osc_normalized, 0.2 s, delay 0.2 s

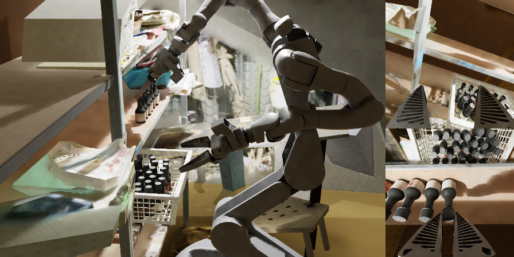R 591 -96 125, 64 0 -77, 0 100 -1, 26. L 349 252 2, 92 -2 -39, 11 -94 31, 119. Camera 113 1715 652, 13 -93 -34, -99 -14 0

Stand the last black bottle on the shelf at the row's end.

[-0.004, 0.007, -0.001, 0.000, 0.000, 0.000, 0.37, 0.000, 0.000, 0.000, 0.000, 0.000, 0.000, -0.98]
